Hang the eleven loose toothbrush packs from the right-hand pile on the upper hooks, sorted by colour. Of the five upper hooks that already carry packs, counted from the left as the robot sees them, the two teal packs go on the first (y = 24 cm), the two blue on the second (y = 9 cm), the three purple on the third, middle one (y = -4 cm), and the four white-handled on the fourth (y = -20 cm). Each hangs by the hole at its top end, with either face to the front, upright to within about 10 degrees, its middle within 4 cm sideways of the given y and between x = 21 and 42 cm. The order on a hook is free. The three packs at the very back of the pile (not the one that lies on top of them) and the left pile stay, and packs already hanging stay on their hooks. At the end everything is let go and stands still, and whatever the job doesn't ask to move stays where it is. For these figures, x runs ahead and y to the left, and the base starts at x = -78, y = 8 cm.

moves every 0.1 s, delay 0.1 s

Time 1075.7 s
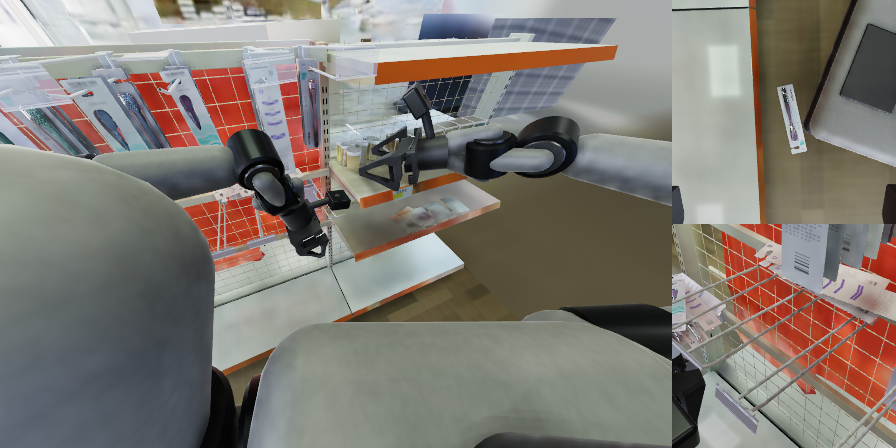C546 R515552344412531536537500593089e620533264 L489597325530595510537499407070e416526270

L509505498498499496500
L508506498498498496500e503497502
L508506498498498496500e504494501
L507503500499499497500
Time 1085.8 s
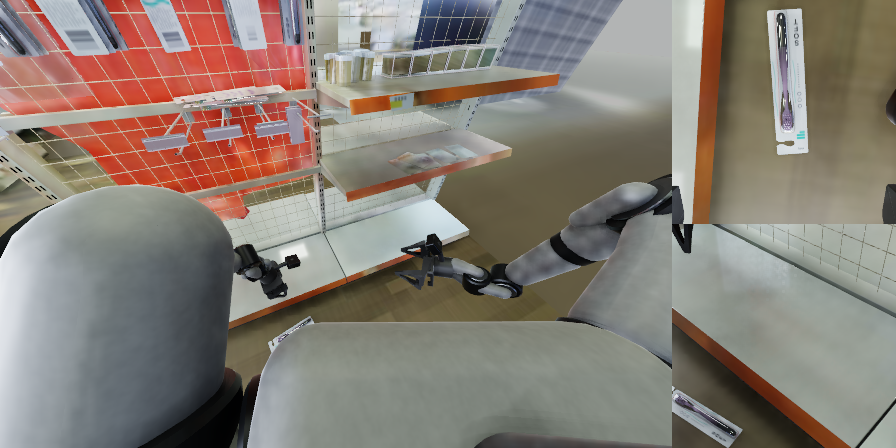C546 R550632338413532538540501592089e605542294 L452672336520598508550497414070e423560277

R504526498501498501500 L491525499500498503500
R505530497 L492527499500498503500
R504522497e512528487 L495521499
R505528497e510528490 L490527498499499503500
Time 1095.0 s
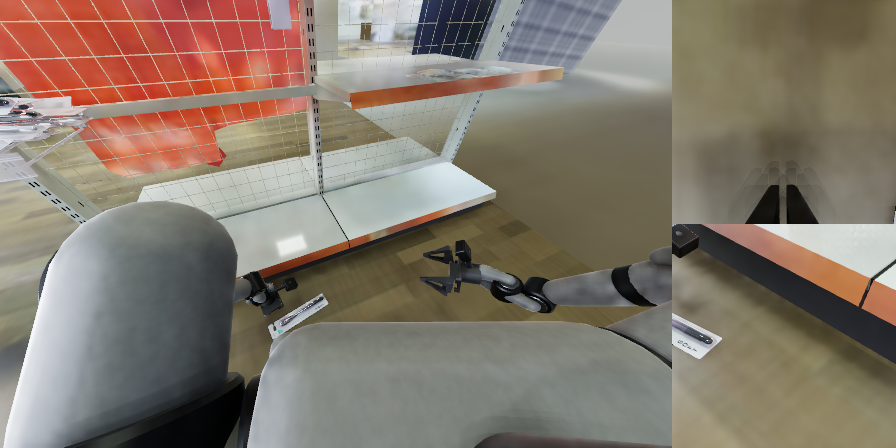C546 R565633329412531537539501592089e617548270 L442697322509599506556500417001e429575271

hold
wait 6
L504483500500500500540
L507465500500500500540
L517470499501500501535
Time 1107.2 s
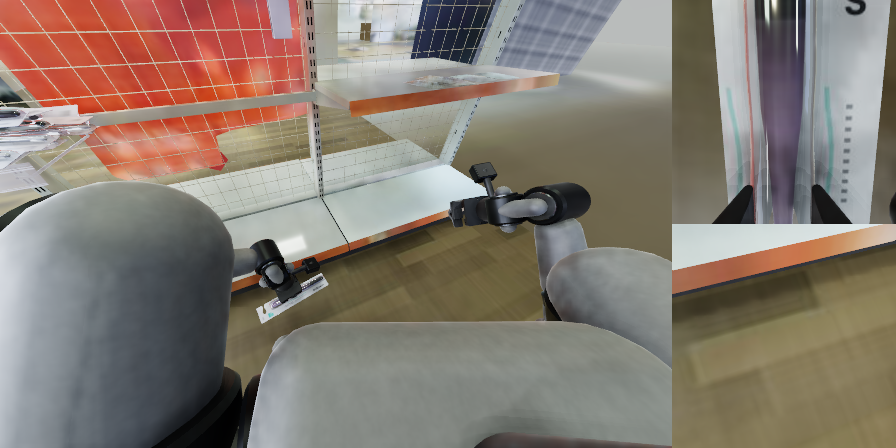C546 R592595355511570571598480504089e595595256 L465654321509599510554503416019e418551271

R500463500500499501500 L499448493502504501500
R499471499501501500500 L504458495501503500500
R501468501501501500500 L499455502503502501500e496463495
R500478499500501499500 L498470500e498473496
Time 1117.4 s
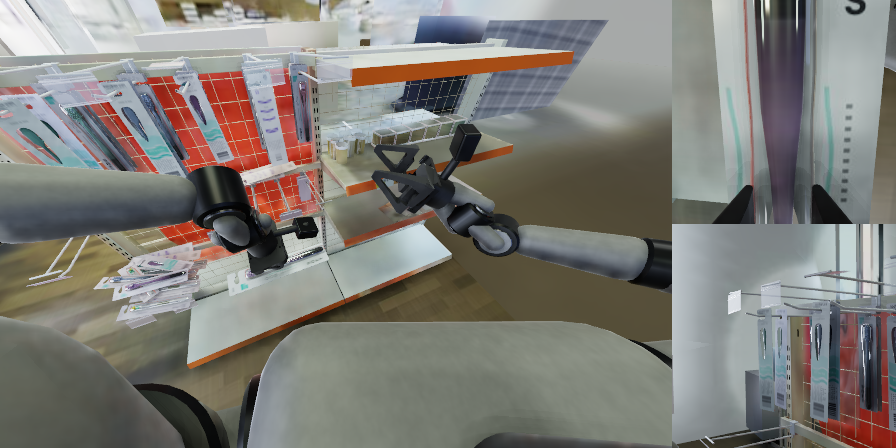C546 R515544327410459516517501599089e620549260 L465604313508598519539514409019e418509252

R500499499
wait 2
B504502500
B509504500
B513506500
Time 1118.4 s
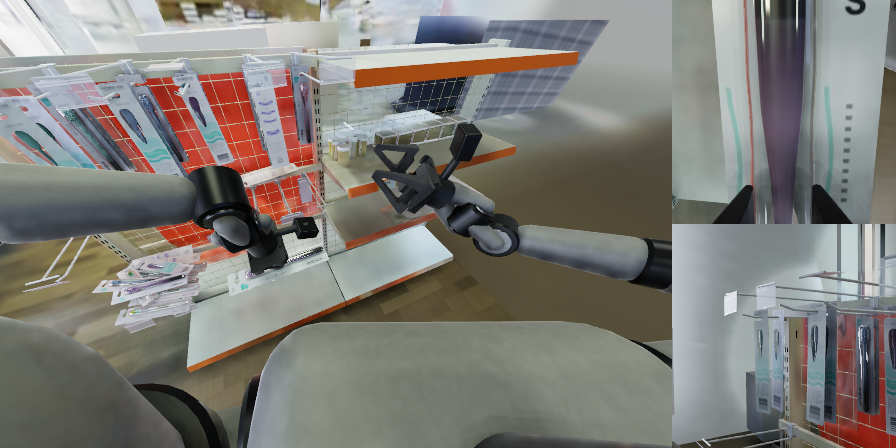C546 R515543330410459514515501599089e620549263 L465603316507598519540514410019e419509254

B517508500
B517508500
B517508500
B517508500
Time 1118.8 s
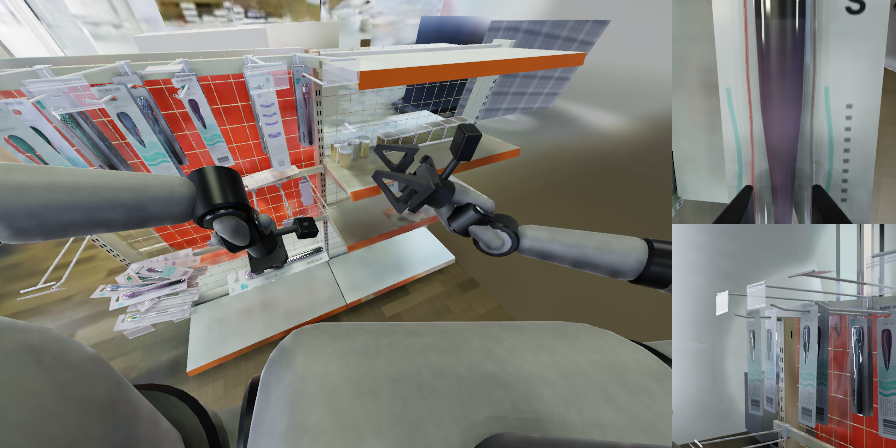C546 R516543329410459514516501599089e621548262 L467603315508598519540514409019e419508253

B517507500
B517507500
B516507500
B517508500
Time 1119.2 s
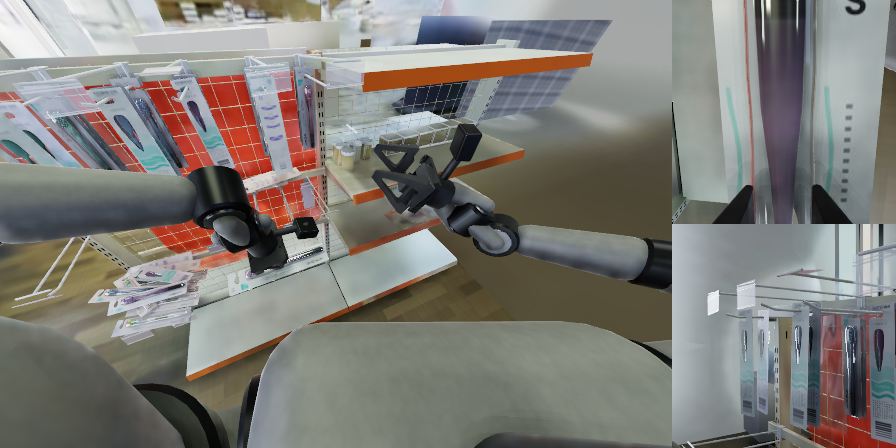C546 R514541331410459514515501599089e620546265 L465601317507598519540514410019e418506255

B517508500
B517508500
B517508500
B517508500
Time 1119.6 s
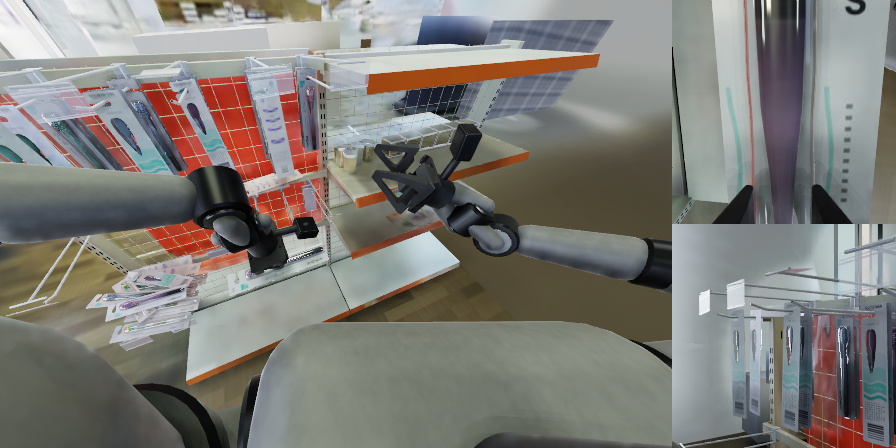C546 R511543334410459514516501599089e616548267 L462603320508598519540514409019e415508258

B517508500
B517508500
B512506500
B508504500
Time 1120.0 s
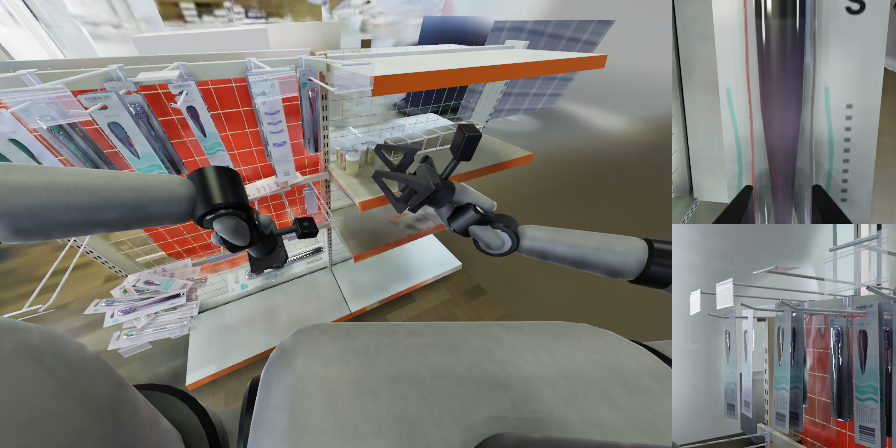C546 R516542330410459515516501599089e621548262 L467602316508598519539514409019e419508254

hold
hold
hold
hold
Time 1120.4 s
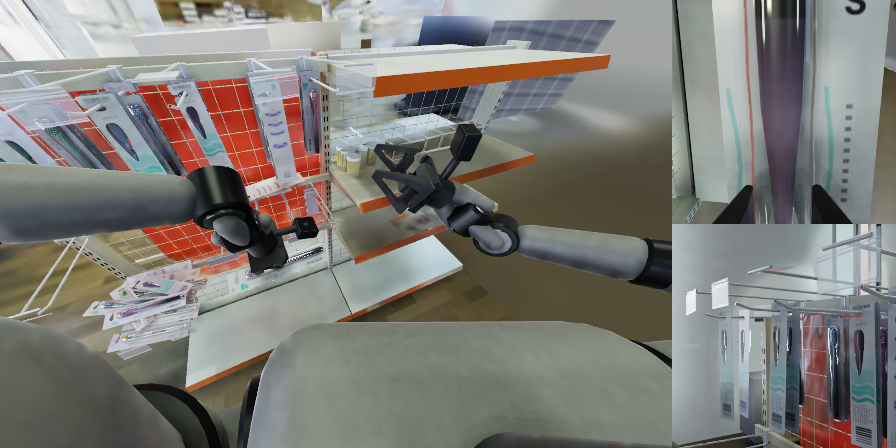C546 R520540331410459515516501599089e625545264 L470600317508598519540514409019e423505255

L493495504502504505500
L486491507504509511500
L482487510504512514500
L483485510504512514500
L481484512505512515500
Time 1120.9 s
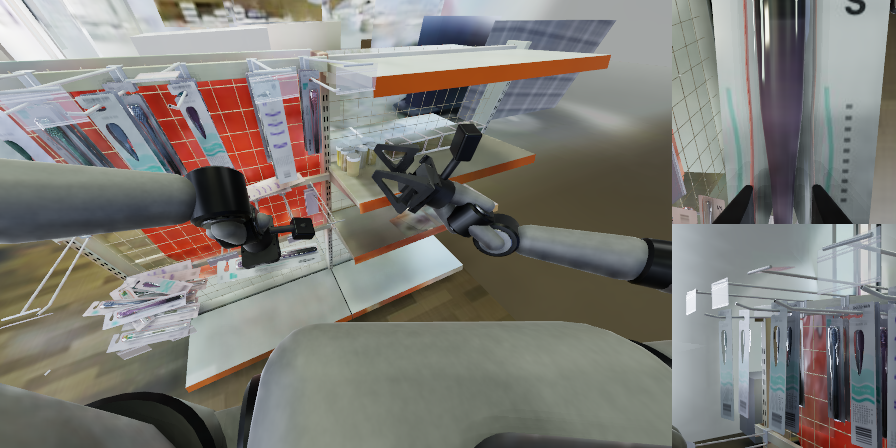C546 R520540331410459515516501599089e625545264 L464597320496597524526524406019e425503254

L482484512505512515500e511484494
L483484512505512515500e512484495
L484482516506512516500
L486482515506512516500
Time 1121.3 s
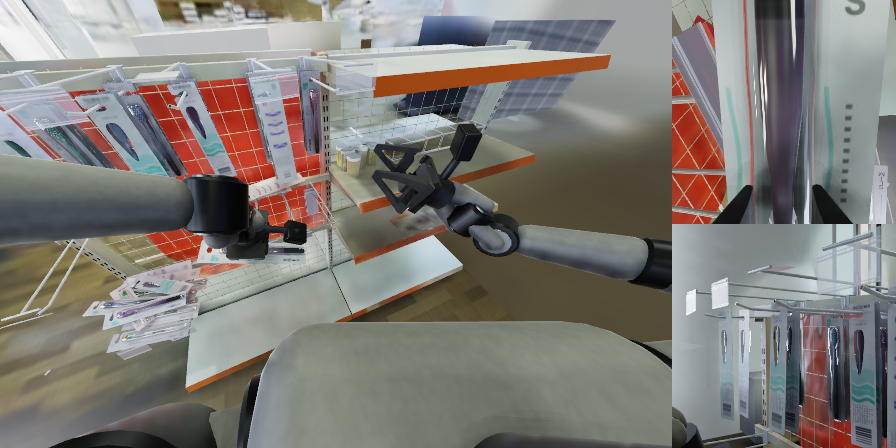C546 R520540331410459515516501599089e625545264 L457591324480593531504533406019e428498251

L485485510505512515500
L485484511505511515500
L487482512506511516500
L489483511505511516500
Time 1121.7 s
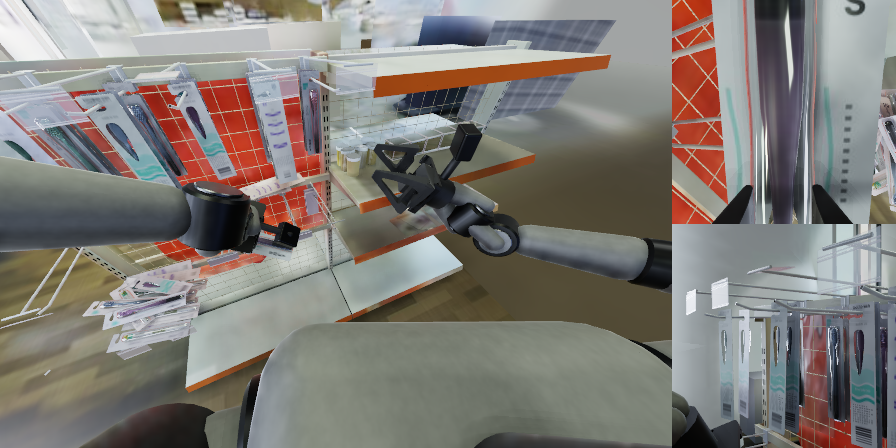C546 R520540331410459515516500599089e625545264 L451586328466584543481538410019e431494249

L488484510505511516500
L489483511506511516500
L490483509506511516500e504496496
L491482509506511517500e496503493
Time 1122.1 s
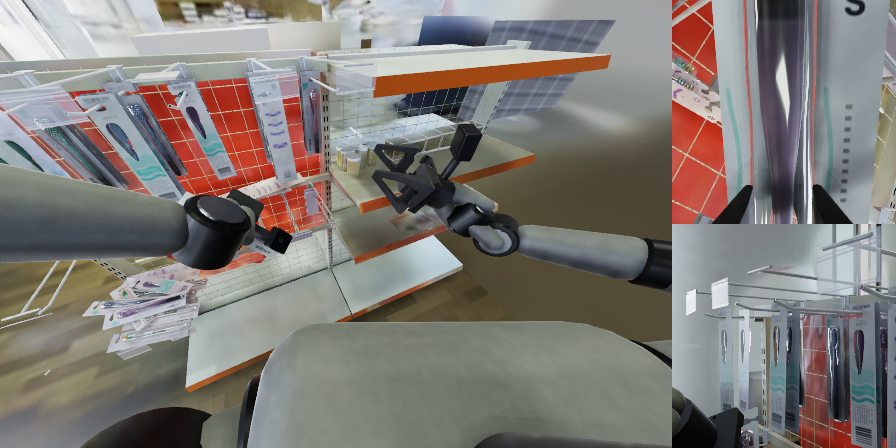C546 R520540331410459515516500599089e625545264 L446580332456572554459538417019e434491248

L491485507505510516500
L491488504505508515500
L489492501504507515500
L491493501503508515500
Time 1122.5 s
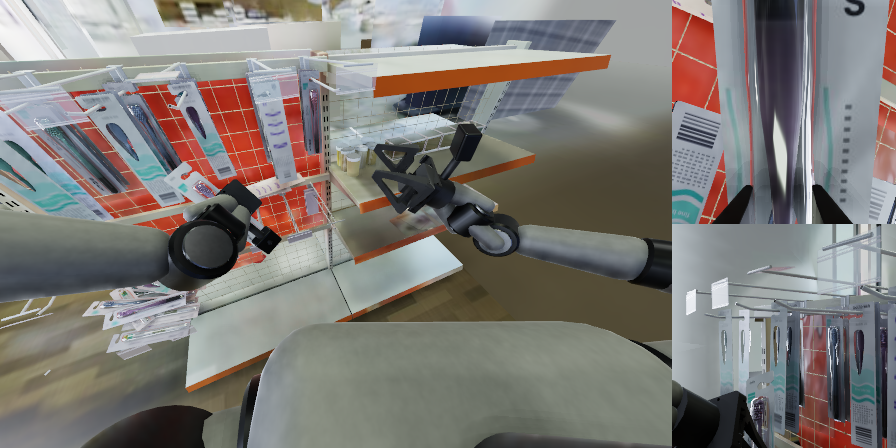C546 R520540331410459515516500599089e625545264 L443572336450553568438533429019e431495244

L491492502504508515500
L491491502505508515500
L490493502504508515500
L489492502504507516500
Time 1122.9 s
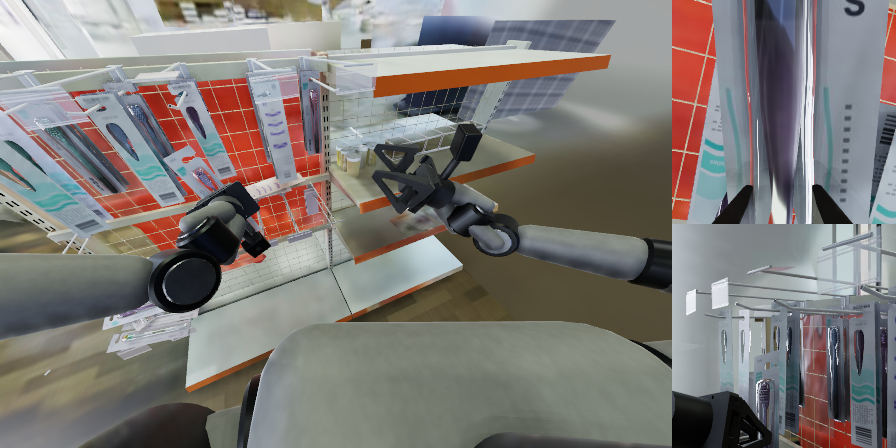C546 R520540331410459515516500599089e625545264 L442567338451536579422523441019e427500240

L490491503505507516500
L492489503505508516500
L492488503505508516500
L494480501504506512500
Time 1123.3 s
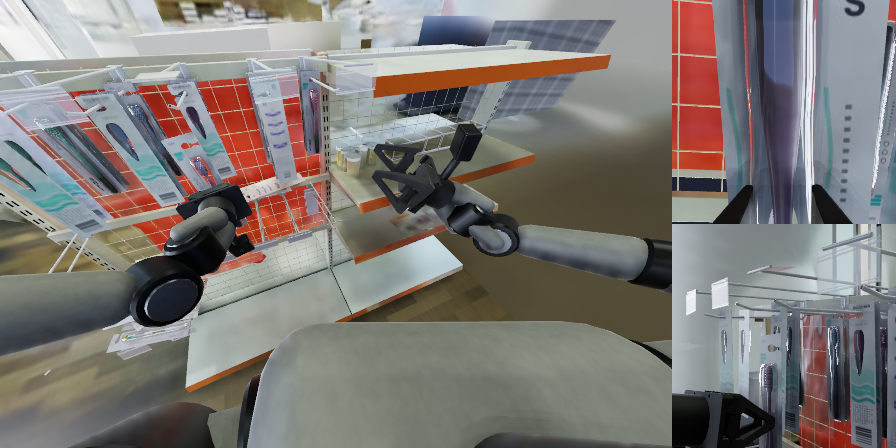C546 R520540331410459515516500599089e625545264 L439562340455519587412508453019e426502235

L496474500502504509500
L497468501502501504500
L501469501
L501472501
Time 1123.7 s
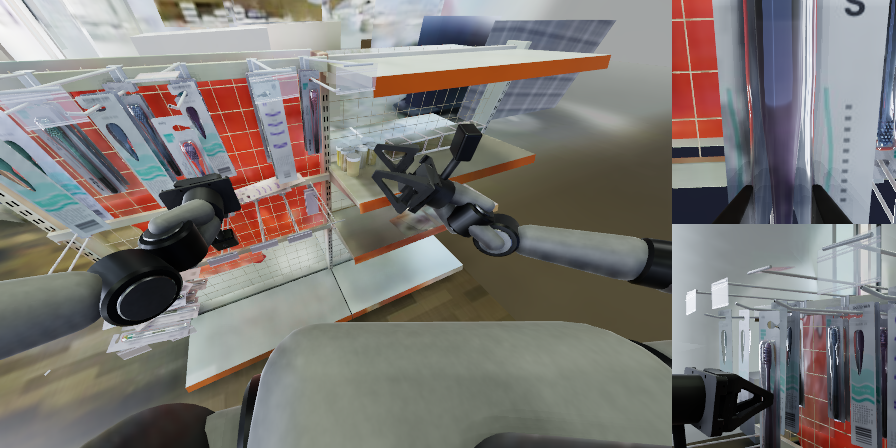C546 R520540331410459515516500599089e625545264 L437554340457513589410499457019e427504226

L499475500
L499485500
L500493500
L501498500
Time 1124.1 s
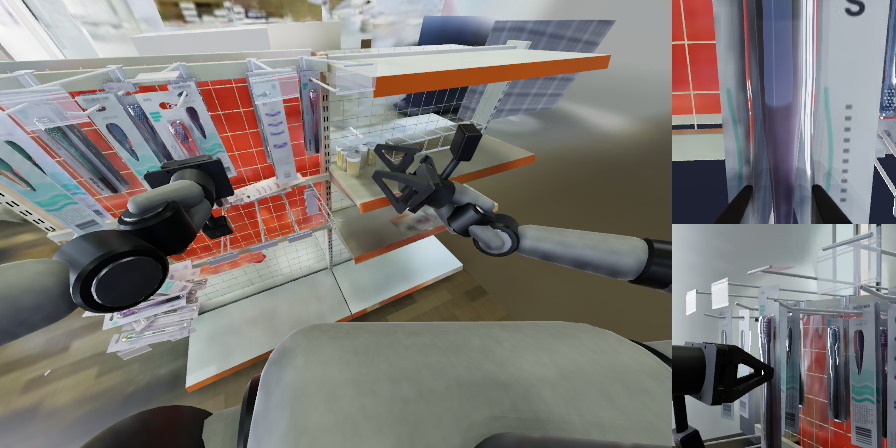C546 R520540331410459515516500599089e625545264 L437547340457512589410500456019e428505220

L501498500
L501498500
L501498500
L501498500
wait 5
L500501500501500501500
L500503500
L500503500
L500503499
L499502499
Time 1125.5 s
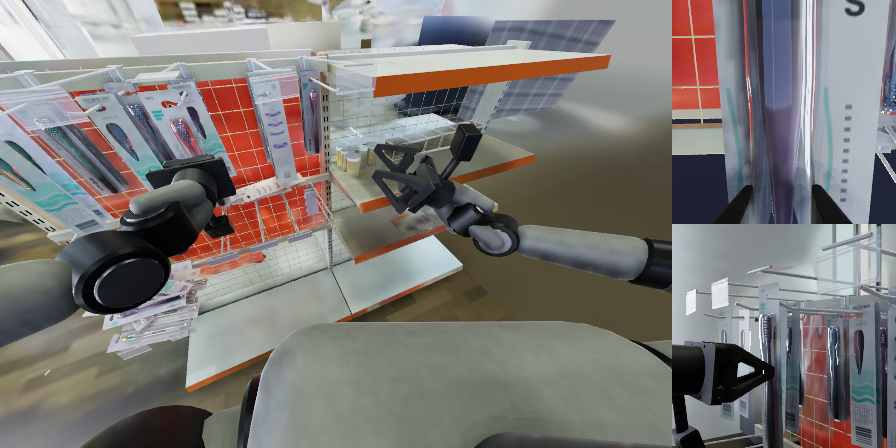C546 R520540331410459515516500599089e625545264 L438546340458511590409500458019e428505220

L499502499
L499502499
L499501499
L499501500
hold
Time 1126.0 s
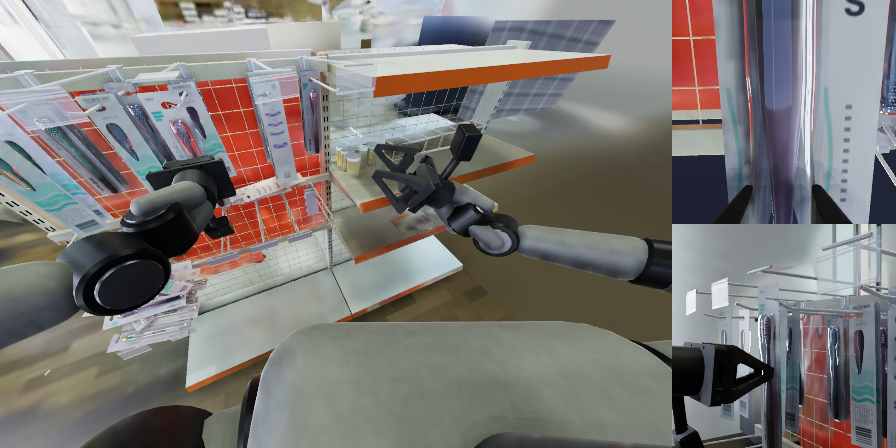C546 R520540331410459515516500599089e625545264 L438547340457511590410500457019e428505220

L500503500
L499504500
L499503500
hold
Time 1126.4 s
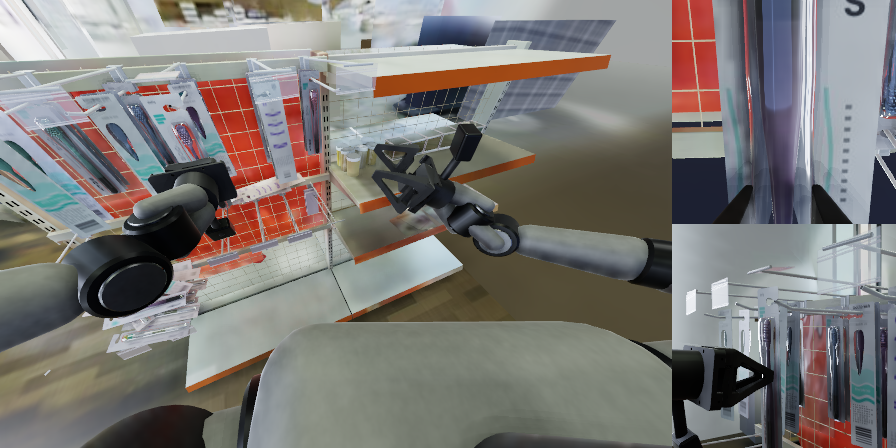C546 R520540331410459515516500599089e625545264 L438548340458511590410500457019e427505221

hold
hold
L498499504
L497498507
L497499508
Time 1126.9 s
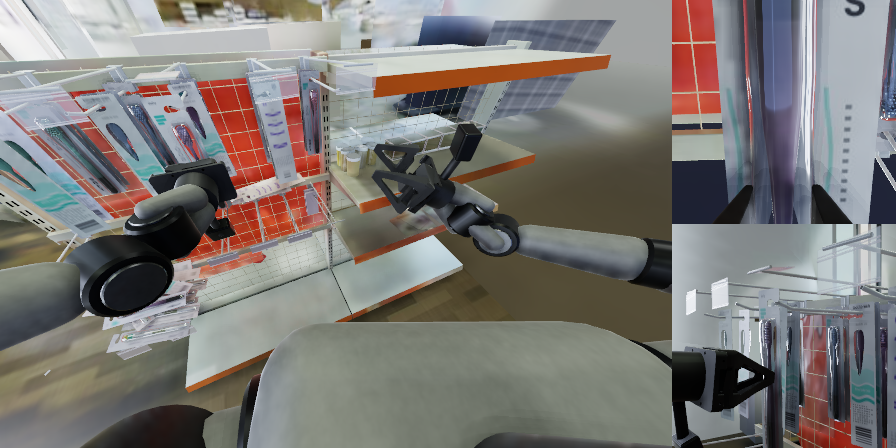C546 R520540331410459515516500599089e625545264 L438548341457511590410499457019e427504222

L498497508
L498499507
L499501506
L499502506e495502507
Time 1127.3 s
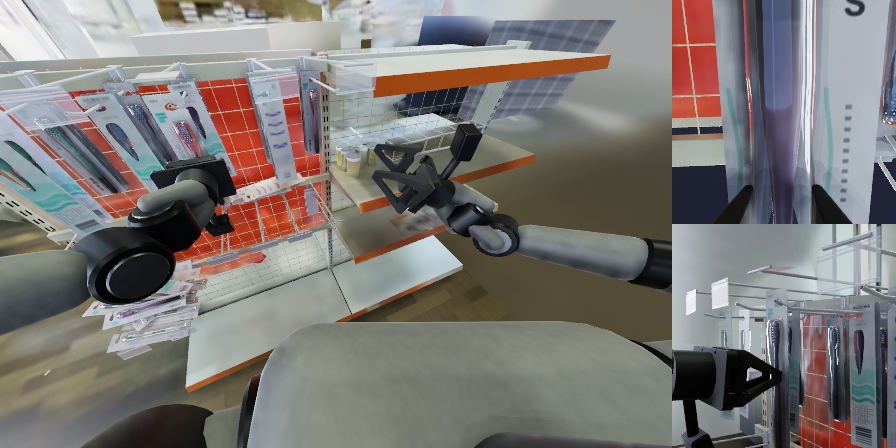C546 R520540331410459515516500599089e625545264 L437548343457511590410499457019e427503225

L500503507e494502508
L498508501
L498506498
hold
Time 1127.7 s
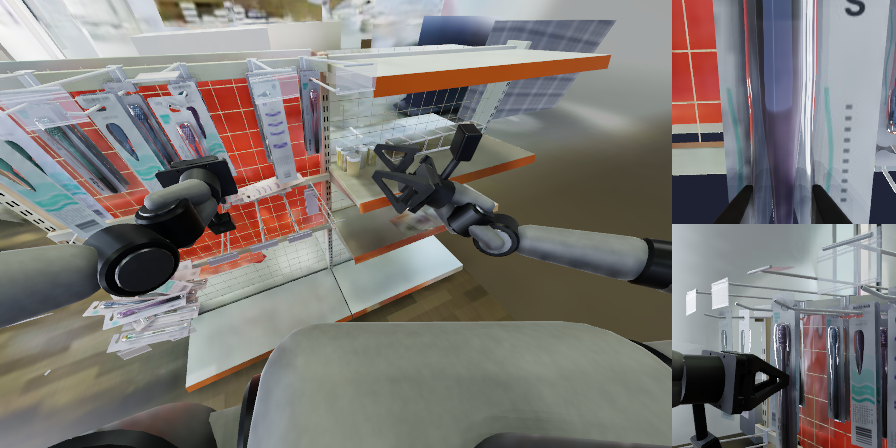C546 R520540331410459515516500599089e625545264 L436549345457511590410499457019e425503228

hold
hold
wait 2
L498502507
L496504513
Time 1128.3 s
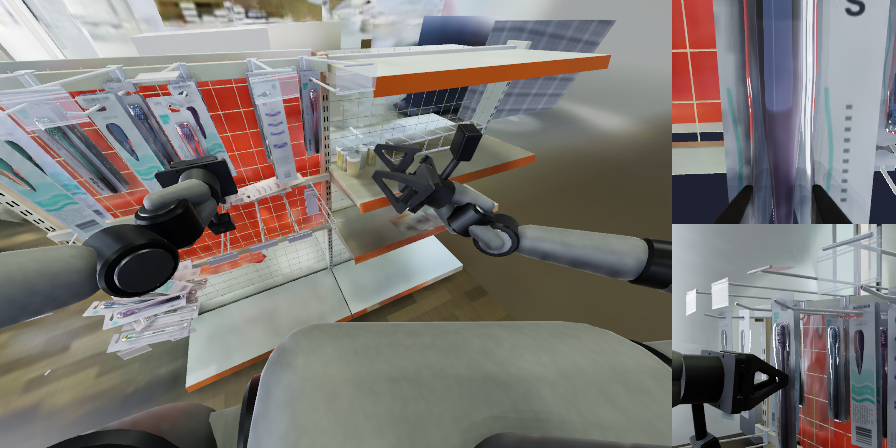C546 R520540331410459515516500599089e625545264 L436549345457511590410500457019e425503229

L491504524
L488503531
L489501531
L490503527
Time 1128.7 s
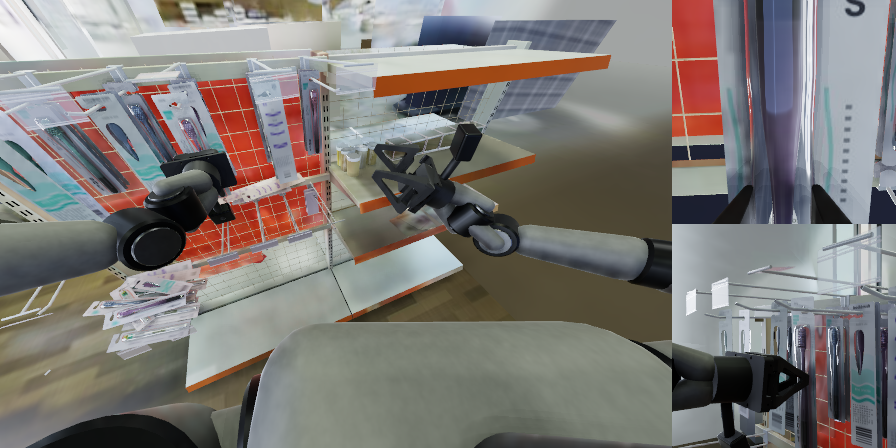C546 R520540331410459515516500599089e625545264 L432550355456511589410499456019e424503238

L492502525
L493501522
L494501517
L496501514
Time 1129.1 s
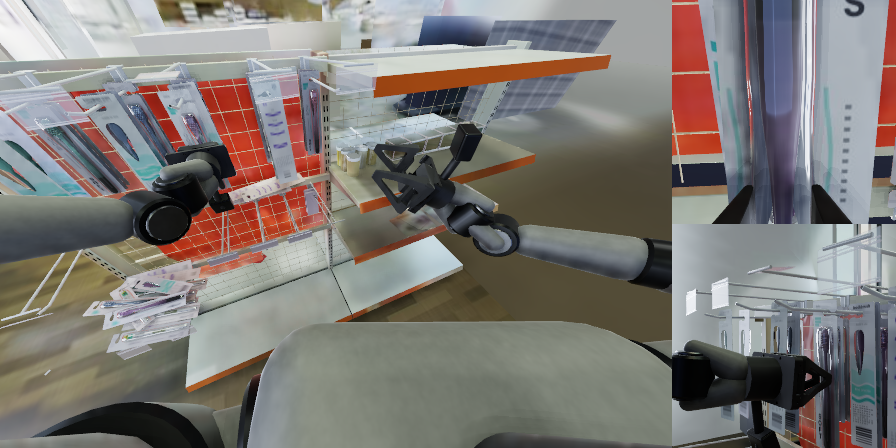C546 R520540331410459515516500599089e625545264 L428551364456511589410499456019e424503246

L497501512
L497501510e497504506
L498501509e497504505
L496503507
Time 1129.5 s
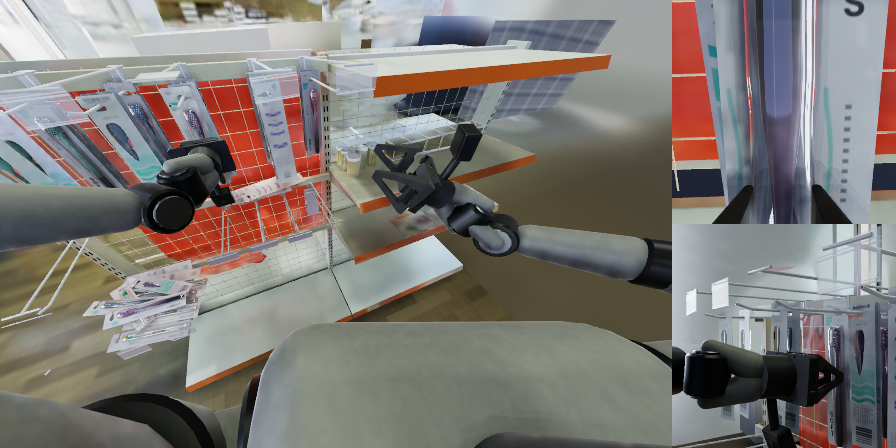C546 R520540331410459515516500599089e625545264 L426551368456510589410500456019e424504250

L497503507
L497500508
L498500506
L499500504
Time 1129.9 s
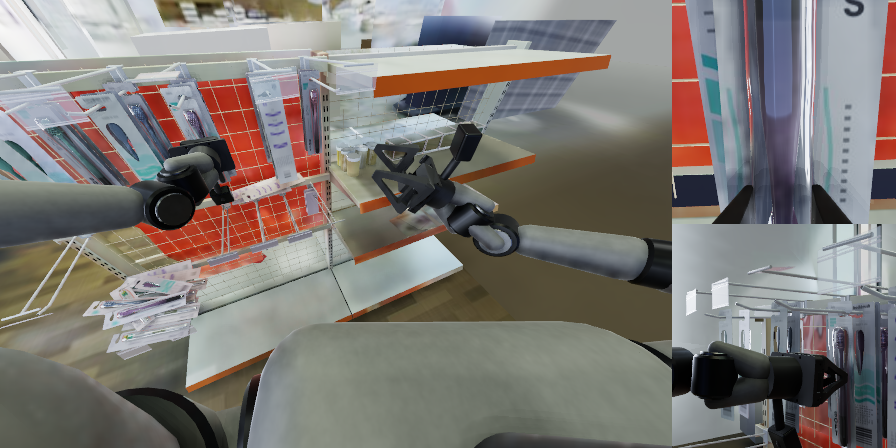C546 R520540331410459515516500599089e625545264 L425551370457510589410500456019e423505252

L500500502
hold
hold
hold
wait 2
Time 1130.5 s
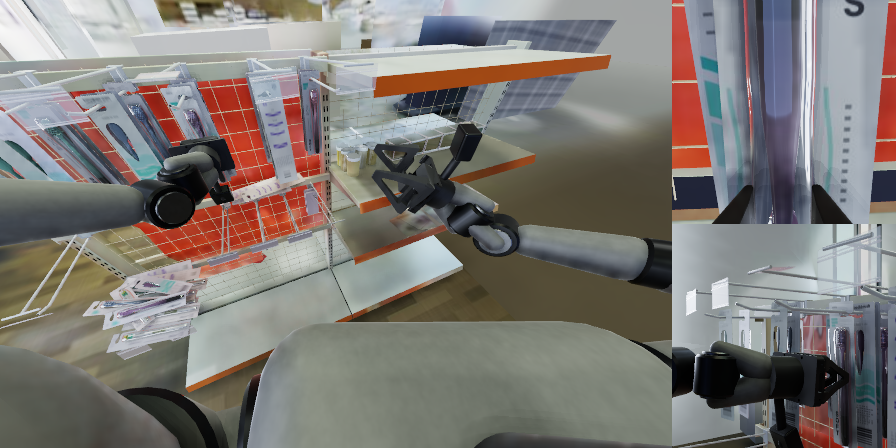C546 R520540331410459515516500599089e625545264 L425551371457510590410500457019e423505252

hold
hold
L500500500499501500540
L500500500499501500540
L499498500500500500532
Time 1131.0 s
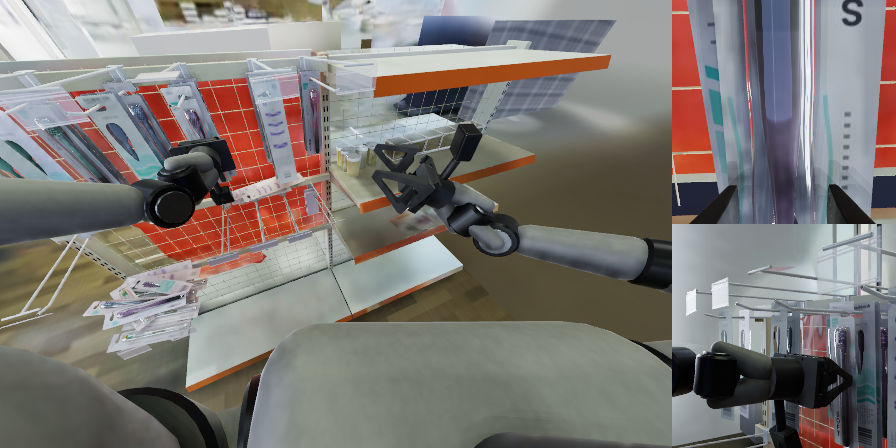C546 R520540331410459515516500599089e625545264 L425552371458512590410499457041e423505252

L499498500500499500511
L499498500
L500498500
L500498500
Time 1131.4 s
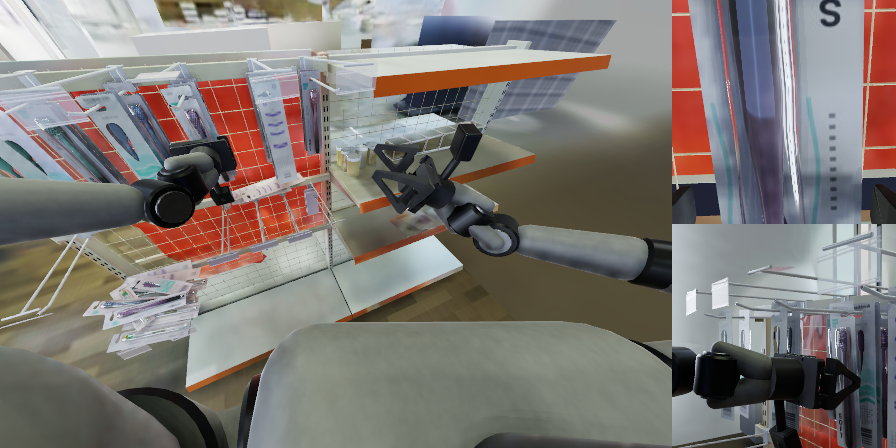C546 R520540331410459515516500599089e625545264 L425552371458512590409499458061e423505252

hold
L506498488
L511497476
L515499467
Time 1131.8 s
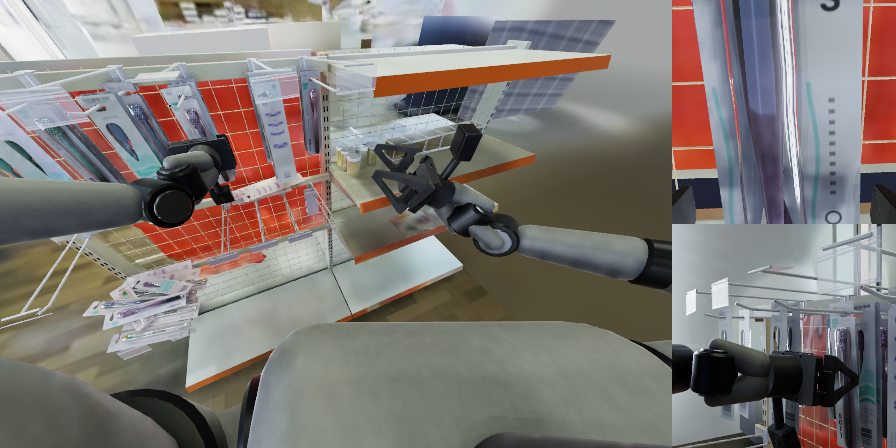C546 R520540331410459515516500599089e625545264 L427551369457512590410500457061e423504250

L512500465
L509499471
L509499472
L512499468
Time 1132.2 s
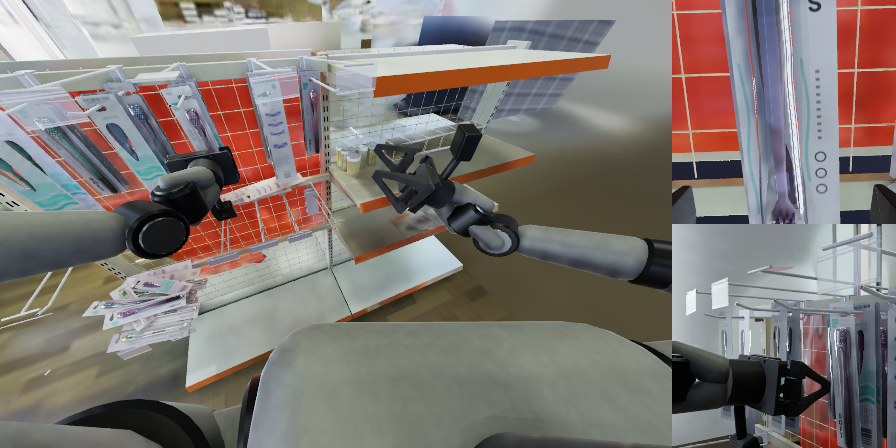C546 R520540331410459515516500599089e625545264 L432552356458513590410499457061e424503240

L513501468
L511499469
L511499469
L511500470
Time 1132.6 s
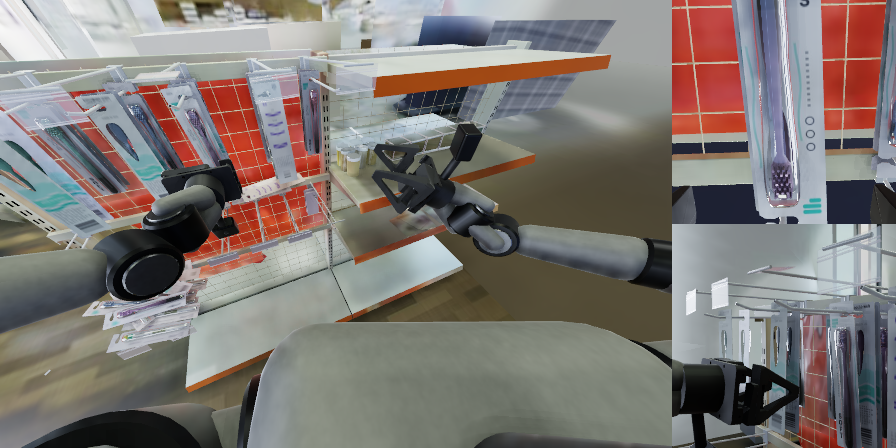C546 R520540331410459515516500599089e625545264 L438553344458512590409499457061e425504229

L506499482
L504499485
L505500485
L506501484
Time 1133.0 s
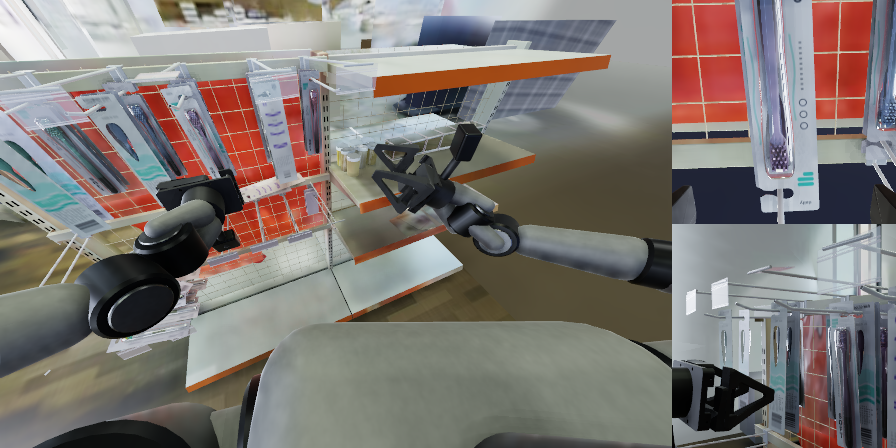C546 R520540331410459515516500599089e625545264 L441553336457512590410499457061e427506221

L505499488
L505500489
L504501491
L504500492
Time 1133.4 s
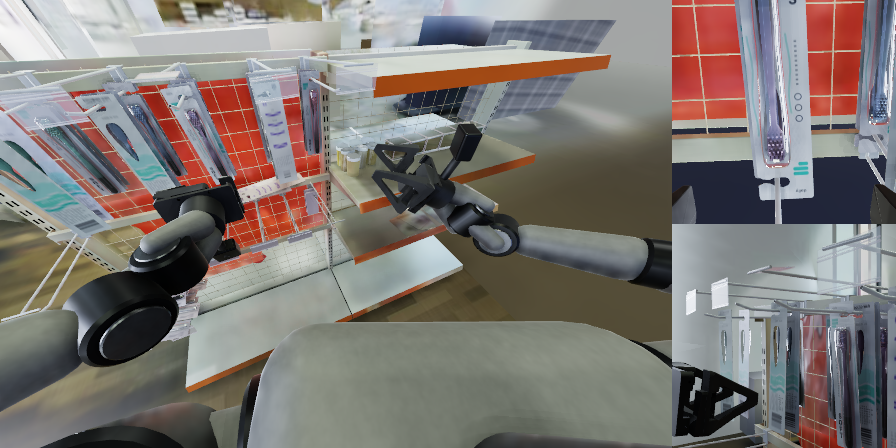C546 R520540331410459515516500599089e625545264 L442553331457512589410499457061e429507215

L505500492
L505500492e504498494
L504501494e503497496
L501503496
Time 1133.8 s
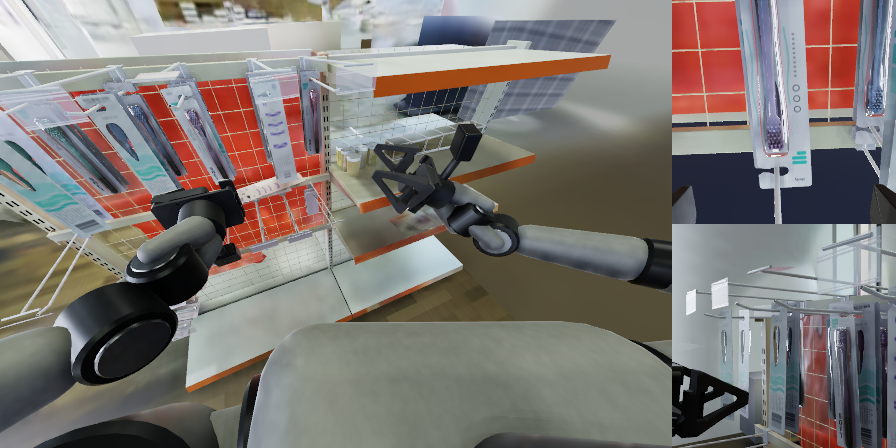C546 R520540331410459515516500599089e625545264 L443552329457511589410499457061e430508212

L501502498
hold
hold
hold
hold
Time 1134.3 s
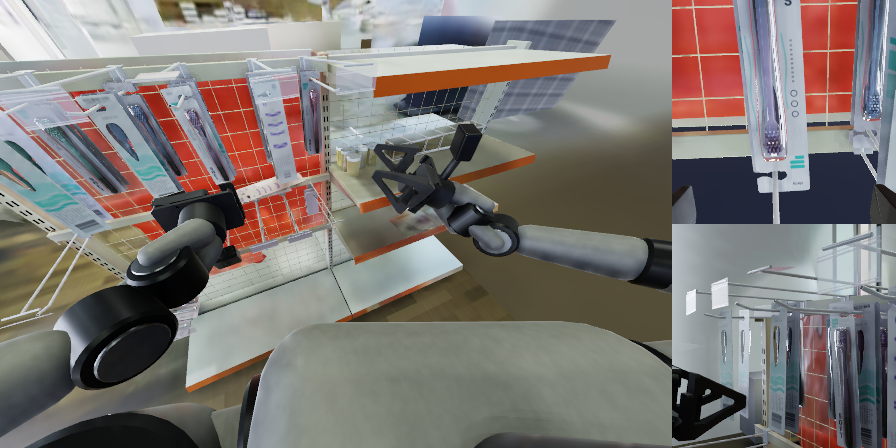C546 R520540331410459515516500599089e625545264 L443553328456512589410499456061e430507212

hold
hold
hold
hold
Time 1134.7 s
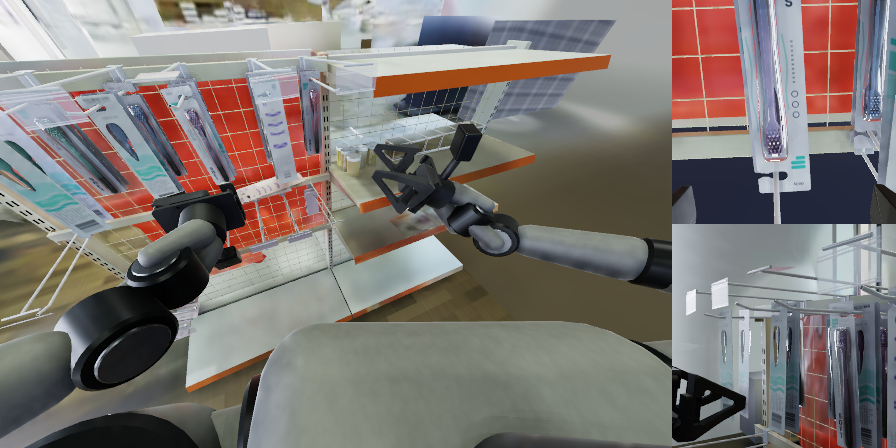C546 R520540331410459515516500599089e625545264 L443553328457512589410499456061e430507212

hold
hold
hold
hold
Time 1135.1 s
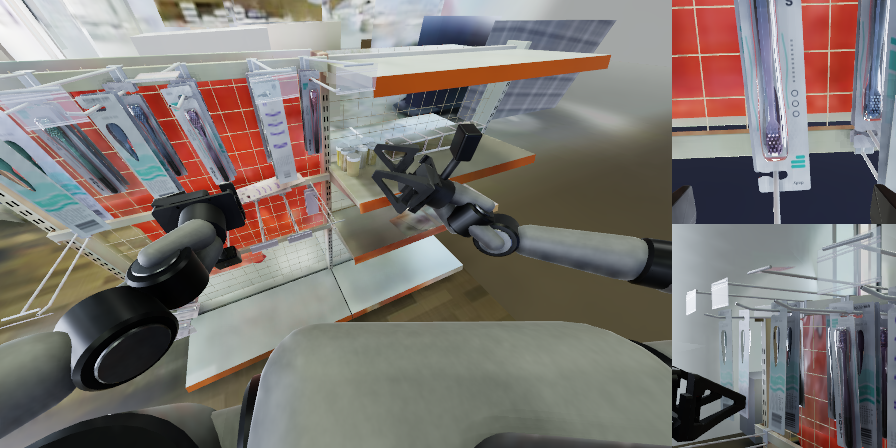C546 R520540331410459515516500599089e625545264 L443553328457512589410499456061e430507212

hold
hold
hold
hold
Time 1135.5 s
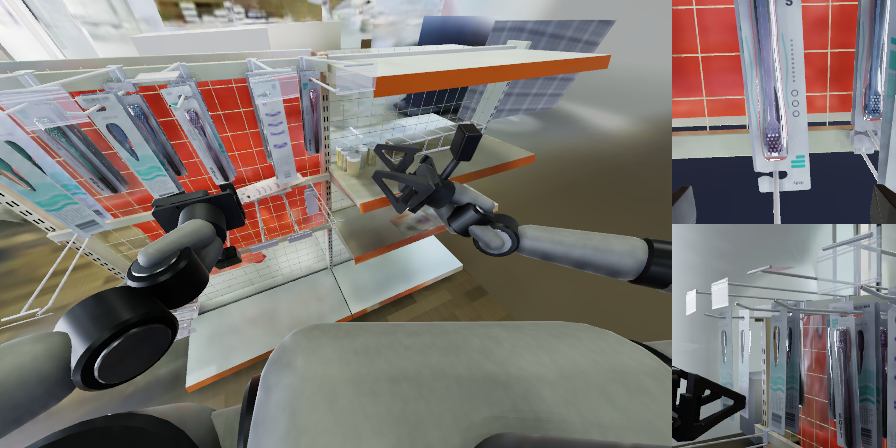C546 R520540331410459515516500599089e625545264 L443553328457512589410499456061e430507212

done
